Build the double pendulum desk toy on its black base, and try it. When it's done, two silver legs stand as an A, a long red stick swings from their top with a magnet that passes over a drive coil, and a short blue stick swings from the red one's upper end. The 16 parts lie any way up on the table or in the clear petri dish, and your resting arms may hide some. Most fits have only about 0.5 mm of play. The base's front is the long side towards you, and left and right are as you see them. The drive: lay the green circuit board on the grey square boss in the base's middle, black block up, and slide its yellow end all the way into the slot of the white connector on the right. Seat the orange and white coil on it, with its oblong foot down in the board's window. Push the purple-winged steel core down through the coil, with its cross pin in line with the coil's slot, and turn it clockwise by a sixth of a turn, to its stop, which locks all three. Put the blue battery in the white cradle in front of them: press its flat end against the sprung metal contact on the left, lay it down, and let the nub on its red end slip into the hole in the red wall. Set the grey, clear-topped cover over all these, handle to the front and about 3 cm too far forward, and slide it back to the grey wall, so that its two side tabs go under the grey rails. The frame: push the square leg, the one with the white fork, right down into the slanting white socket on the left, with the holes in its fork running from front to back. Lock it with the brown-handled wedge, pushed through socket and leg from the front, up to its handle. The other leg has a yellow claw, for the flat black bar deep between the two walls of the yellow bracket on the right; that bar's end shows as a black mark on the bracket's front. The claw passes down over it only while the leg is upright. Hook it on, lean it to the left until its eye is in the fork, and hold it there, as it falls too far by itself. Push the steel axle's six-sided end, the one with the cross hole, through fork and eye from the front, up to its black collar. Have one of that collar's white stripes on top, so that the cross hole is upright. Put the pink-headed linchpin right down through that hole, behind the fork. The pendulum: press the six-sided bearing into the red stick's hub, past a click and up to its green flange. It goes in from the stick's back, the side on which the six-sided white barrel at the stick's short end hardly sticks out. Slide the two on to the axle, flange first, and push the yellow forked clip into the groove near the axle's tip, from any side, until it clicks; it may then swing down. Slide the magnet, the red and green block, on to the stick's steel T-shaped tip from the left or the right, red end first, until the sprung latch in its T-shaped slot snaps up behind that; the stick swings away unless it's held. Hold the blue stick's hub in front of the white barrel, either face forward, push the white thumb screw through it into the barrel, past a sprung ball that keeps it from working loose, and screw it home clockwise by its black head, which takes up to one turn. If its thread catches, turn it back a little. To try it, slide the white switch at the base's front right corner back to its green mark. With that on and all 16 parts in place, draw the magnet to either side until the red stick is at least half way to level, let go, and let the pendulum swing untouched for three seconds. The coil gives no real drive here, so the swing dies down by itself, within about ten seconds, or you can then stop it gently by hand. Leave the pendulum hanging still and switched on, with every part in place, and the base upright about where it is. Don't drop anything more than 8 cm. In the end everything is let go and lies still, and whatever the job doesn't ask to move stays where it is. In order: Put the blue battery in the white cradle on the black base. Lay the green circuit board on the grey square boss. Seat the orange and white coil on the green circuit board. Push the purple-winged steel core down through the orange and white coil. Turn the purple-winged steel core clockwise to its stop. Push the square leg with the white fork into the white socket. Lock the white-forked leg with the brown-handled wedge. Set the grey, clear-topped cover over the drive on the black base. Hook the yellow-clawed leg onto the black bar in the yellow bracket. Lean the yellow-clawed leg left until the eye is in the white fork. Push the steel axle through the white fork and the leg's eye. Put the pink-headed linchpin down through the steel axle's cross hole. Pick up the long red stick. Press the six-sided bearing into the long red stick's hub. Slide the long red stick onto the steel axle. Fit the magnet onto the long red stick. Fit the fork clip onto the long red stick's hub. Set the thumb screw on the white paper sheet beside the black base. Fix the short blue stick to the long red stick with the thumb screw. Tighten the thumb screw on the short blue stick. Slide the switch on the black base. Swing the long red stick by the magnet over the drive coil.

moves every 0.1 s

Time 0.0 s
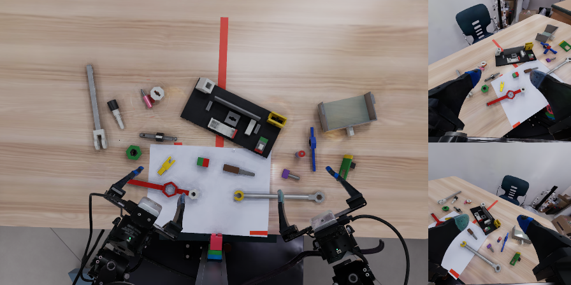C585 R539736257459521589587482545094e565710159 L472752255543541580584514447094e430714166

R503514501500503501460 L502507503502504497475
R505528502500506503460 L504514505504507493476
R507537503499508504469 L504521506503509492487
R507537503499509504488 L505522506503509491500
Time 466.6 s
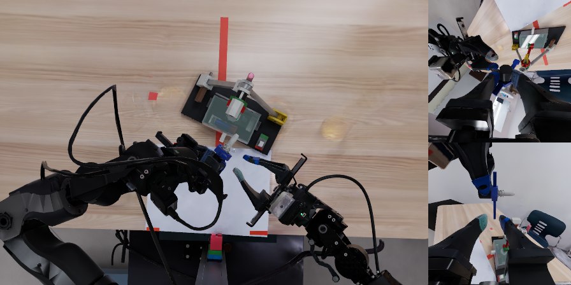C585 R507726264420491559559478578022e580718190 L499720264554584508432538563022e423690241

R531514492498501502540
R528517496497502502532
R527521501496502503513
R527524504496502504505
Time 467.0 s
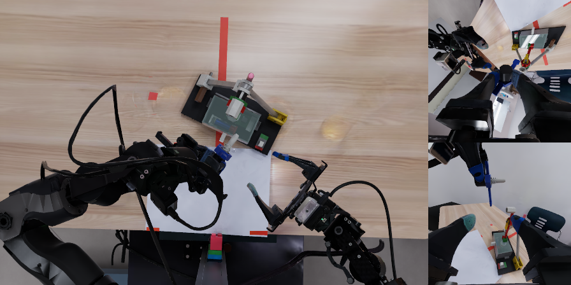C585 R519733262421489560561485577069e583714188 L499720264554584508432538563022e423690241

R529526508496503504500
R518516505497502502500
R519515506498501502500
R521517505498501504500
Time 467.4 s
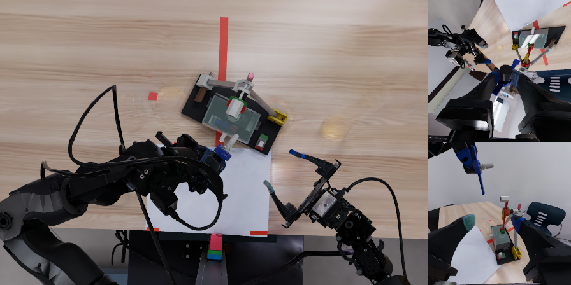C585 R528740263423487563564492577069e582715189 L499720264554584508432538563022e423690241

R523521507497502503500
R518516506497501503500
R511508505
R509506504500501501500
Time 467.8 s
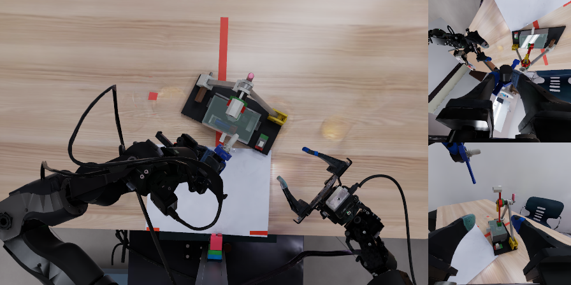C585 R534746265425487564565496576069e580718190 L499720264554584508432538563022e423690241

R508506503500500502500
R509507503
R507505503499501501500
R506504503e503498508
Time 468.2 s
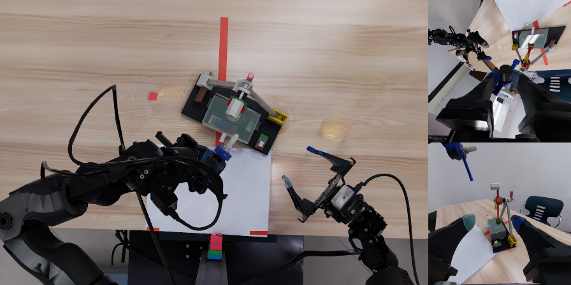C585 R537749265425487565566499575069e580719192 L499720264554584508432538563022e423690241

R506504503e503498509
R507504503500500500500
R507503504
R504502502500500501500
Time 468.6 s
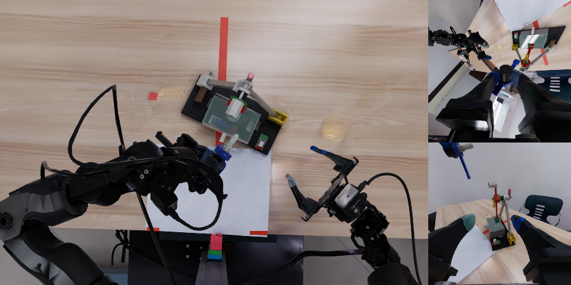C585 R540751266426487566566500575069e580719194 L499720264554584508432538563022e423690241

R502500502
hold
R500498502
R499498501
R499498501
Re503497503
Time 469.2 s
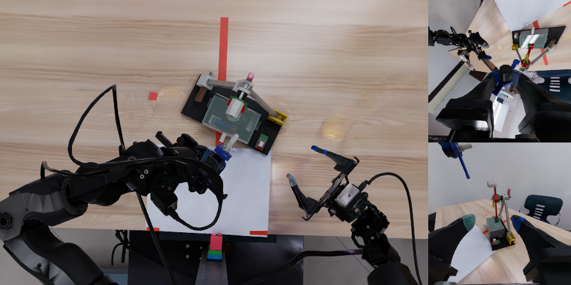C585 R539751266426486566566501575069e580719194 L499720264554584508432538563022e423690241

hold
hold
R502499501
hold
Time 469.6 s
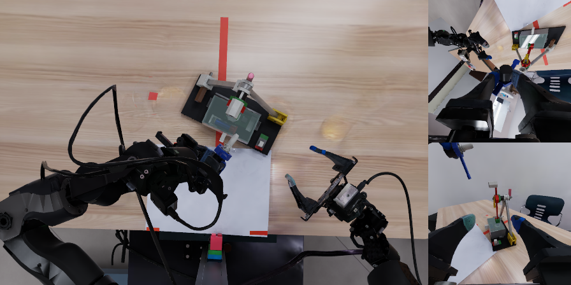C585 R539751266425486565566501575069e580719195 L499720264554584508432538563022e423690241

hold
hold
hold
hold
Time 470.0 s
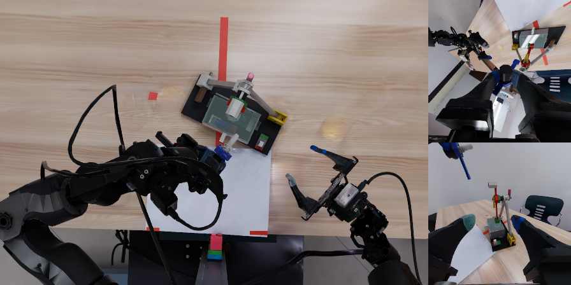C585 R539751266426486565566500575069e580719195 L499720264554584508432538563022e422691241

L499507501496498498490
L498513502493497496490
L497520504489496495490
L496523505487494494490
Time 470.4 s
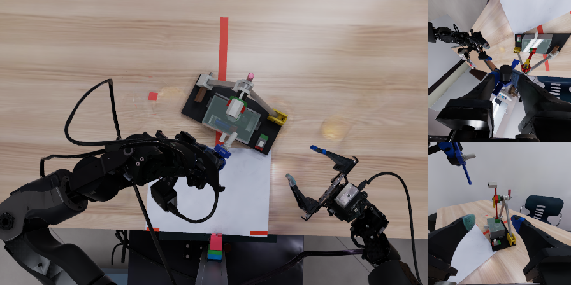C585 R539751266426486565566500575069e580719195 L499725265559581501433548556022e422694239

L495526506486493493490
L495526505486494493490
L496517504491496497490
L496514503492496497490
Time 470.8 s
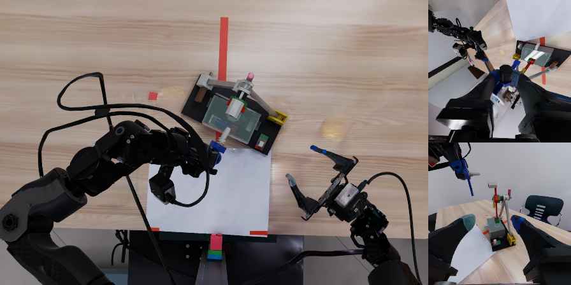C585 R539751266426486565566500575069e580719195 L498733266565575493434561543022e421699237

L498514502492497496490e502514496
L497516504492496496490e502515496
L500509502494498497490
L502505503496499498490
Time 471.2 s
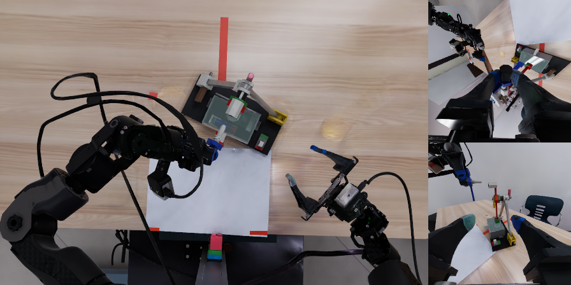C585 R539751266426486565566500575069e580719195 L497738268569572490435567535022e422703236

L504503504
L504503505498500499490
L503503505498500499490
L503503505498500498490
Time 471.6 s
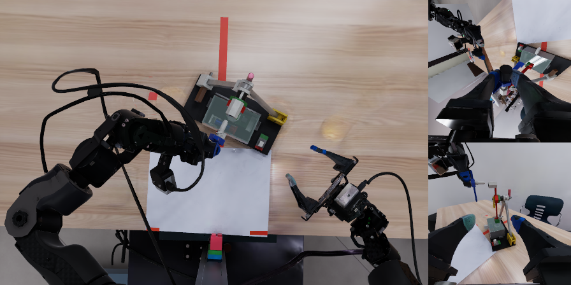C585 R539751266426486565566500575069e580719195 L498739271570571489435569533022e423703238

L503503505498500499490
L503503501
L502501499
hold
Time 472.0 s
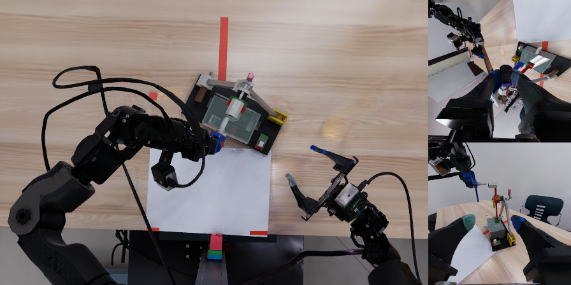C585 R539751266426486565566500575069e580719195 L498740272570570489436570532022e424704238

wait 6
L501502501
L502504501502500499490
L504504503
L504504504502500500490
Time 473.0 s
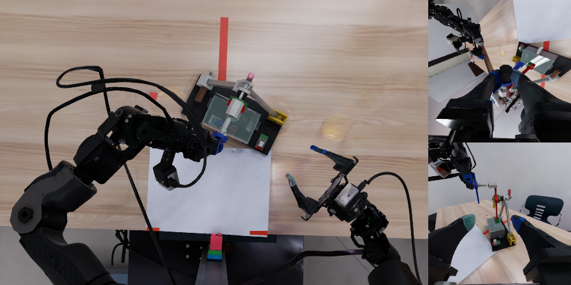C585 R539751266426486565566500575069e580719195 L499741272571570488437570533022e425705239

L503501504
L500500502
hold
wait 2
L500500504
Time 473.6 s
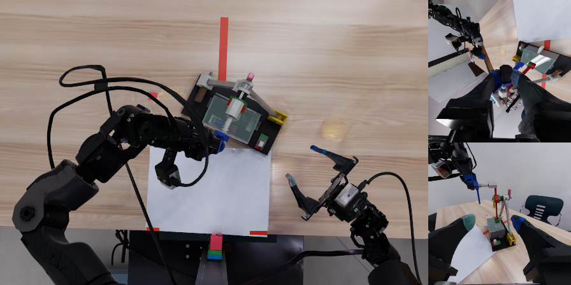C585 R539751266426486565566500575069e580719195 L500741272571570488437570533022e426705239

L500499505
L502499505
L503498505
L503499505
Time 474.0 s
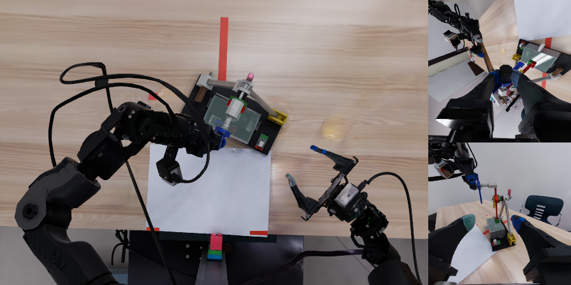C585 R539751266426486565566500575069e580719195 L500741274571570489437570533022e427705240

L502500504
L502499504
L501500503
L502500505
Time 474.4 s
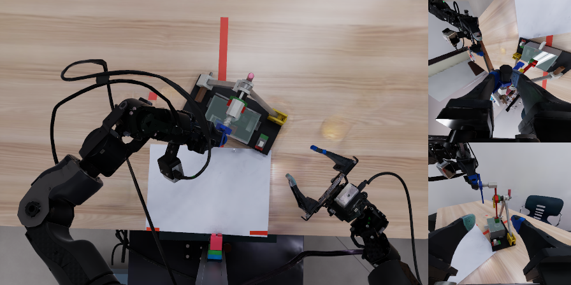C585 R539751266426486565566500575069e580719195 L501741276571569489437570533022e428705241

L503499506
L502499504
L502499505
L503500506
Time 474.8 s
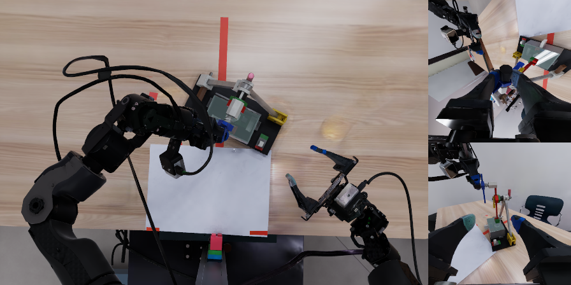C585 R539751266426486565566500575069e580719195 L502741278571569489437570533022e429705242

L502500504
L501500503
L501500504
L502500505
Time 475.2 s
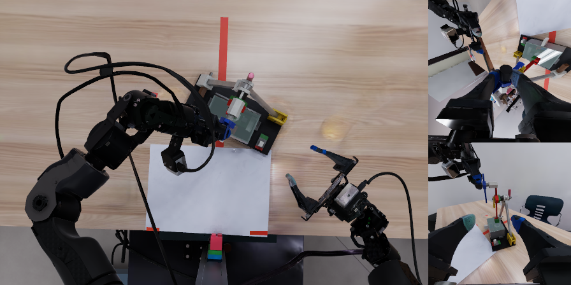C585 R539751266426486565566500575069e580719195 L503741279571569488437570533022e431705243

L502500505
L501501505
L501501505
L500500500500500500490
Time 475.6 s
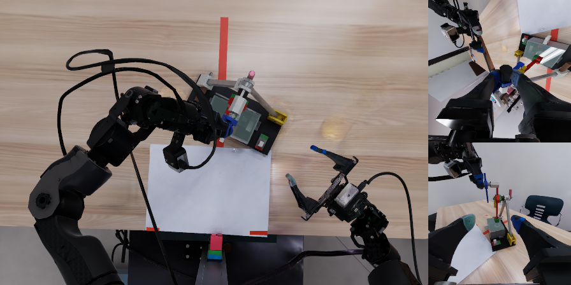C585 R539751266426486565566500575069e580719195 L504741280572569488438571534022e432705244

L500500500
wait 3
L500500502
L500500502
L500500502
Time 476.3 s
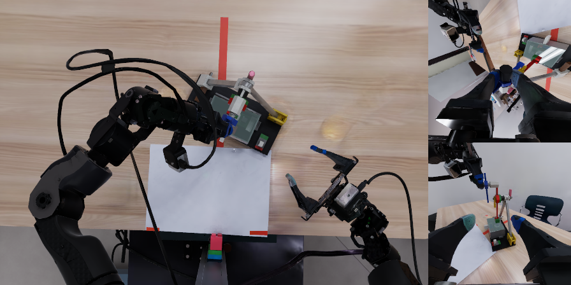C585 R539751266426486565566500575069e580719195 L504741280571569488438570534022e432705244

L501500502
L502500503
L502500503
L500500500
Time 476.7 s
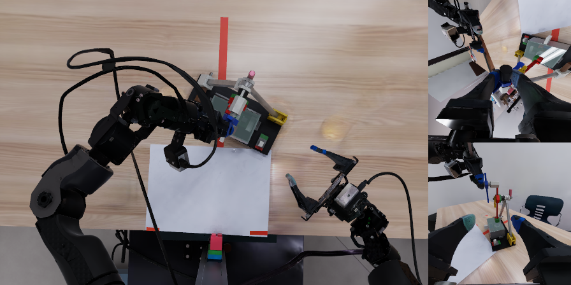C585 R539751266426486565566500575069e580719195 L504741280572569487438571534022e433705245

L500500500500500500490
hold
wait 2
L500500501
L500500502
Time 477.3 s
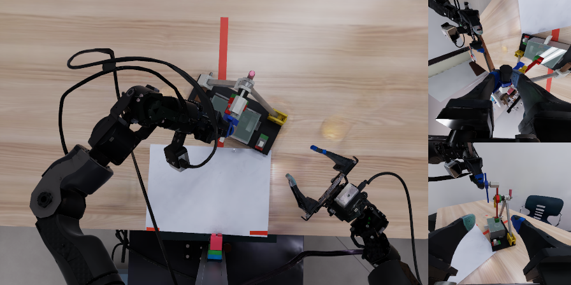C585 R539751266426486565566500575069e580719195 L504741280572569487438571534022e433705245

L500500503
L501500503
L501500504
L501500504
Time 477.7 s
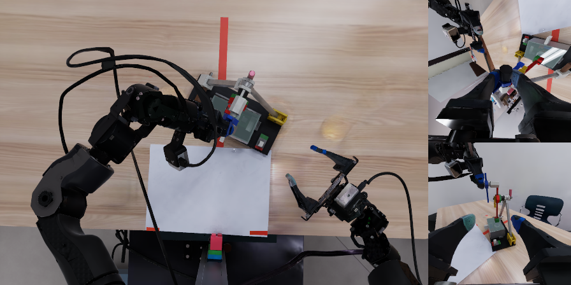C585 R539751266426486565566500575069e580719195 L504740280572568486439571534022e433705245

L500500500500500500490
hold
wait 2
L499500501503500507490
L498501501507500513490
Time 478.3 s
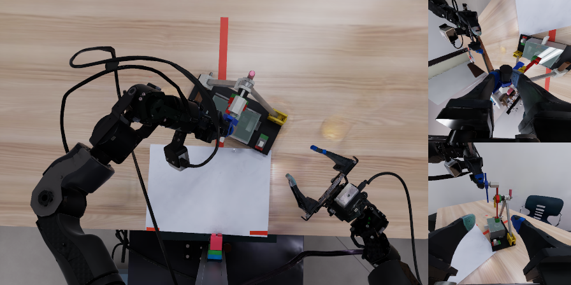C585 R539751266426486565566500575069e580719195 L504741280569571487436569534022e433704245

L498500502509501516490
L499500499508501516490
L499500498507502517490
L500500497507502516490
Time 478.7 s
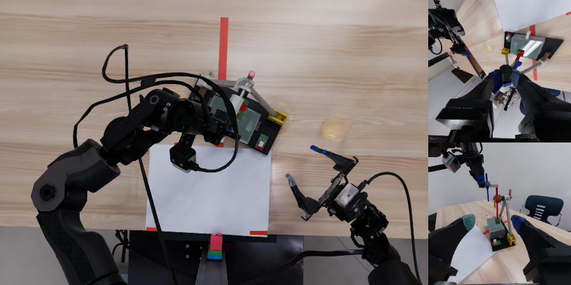C585 R539751266426486565566500575069e580719195 L503741282551586497422547541022e435699248

L501500497507502516490
L500500497507502517490
L501500497504502510490
L501500497501502503490
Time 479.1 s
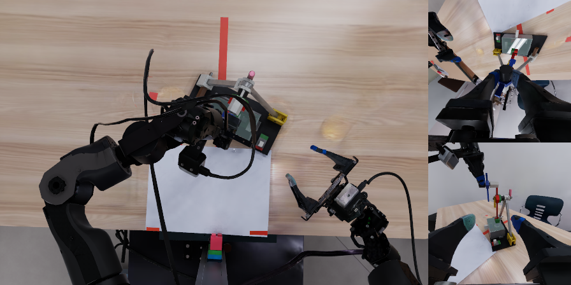C585 R539751266426486565566500575069e580719195 L503741282533594506415527545022e439694252

hold
L499500498
hold
hold
hold
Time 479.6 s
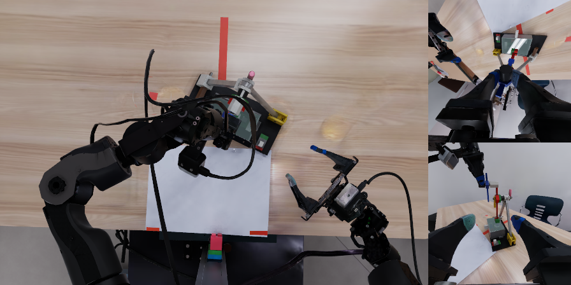C585 R539751266426486565566500575069e580719195 L503741282533594506415527546022e439694252

L500500499499500500518
L500500499499500500518
L500500500500500500514
hold
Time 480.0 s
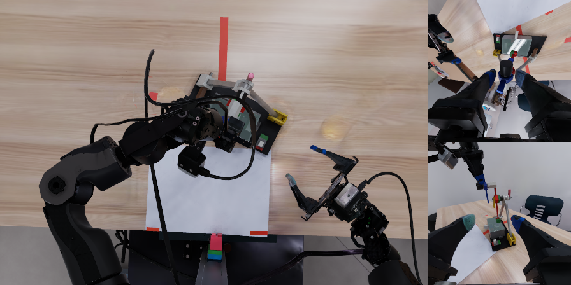C585 R539751266426486565566500575069e580719195 L503741281532594505415527546038e439694252

hold
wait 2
L496487499
L491475498
L493474495495500493500
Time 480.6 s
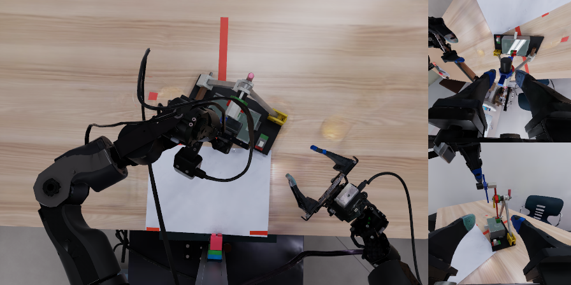C585 R539751266426486565566500575069e580719195 L501735280534594503416529546038e437692251

L497480490491501487500
L498487488489501485500e484503491
L498491486488501485500e485506490
L498492488489501485500
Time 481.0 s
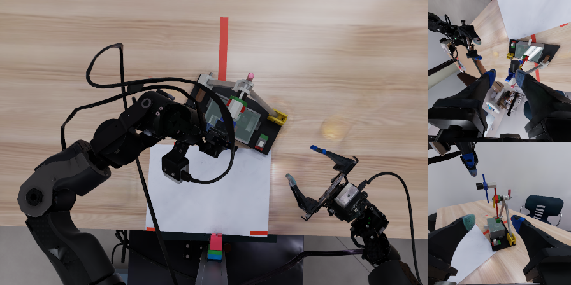C585 R539751266426486565566500575069e580719195 L501730275550586490424549543038e432692248

L498491488488501485500
L498491488488501485500
L498490488489501485500
L498491488488501485500
